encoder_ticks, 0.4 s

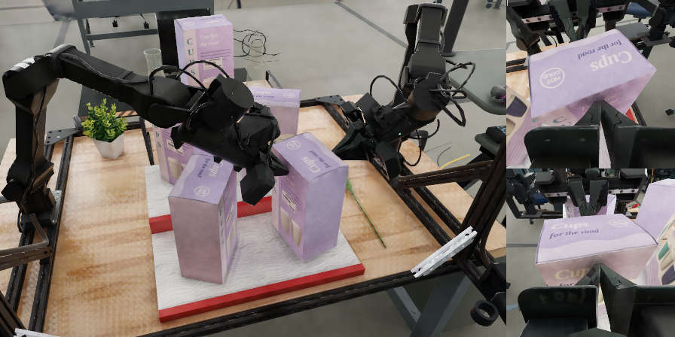R joints 59 80 57 -22 51 36, -225 -158 237, 4 90 -43, 100 -3 3, 0. L joints -31 115 98 -23 -21 -10, -237 -51 231, -7 -81 -58, -98 15 -10, 0. Camera -753 153 671, 76 -22 -62, -27 -96 1
2724,2963,2702,1801,2632,2461,0,1692,3351,3164,1791,1813,1940,0

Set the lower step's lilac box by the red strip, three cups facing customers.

2768,3108,2856,1653,2753,2623,0,1758,3313,3119,1831,1963,2016,0
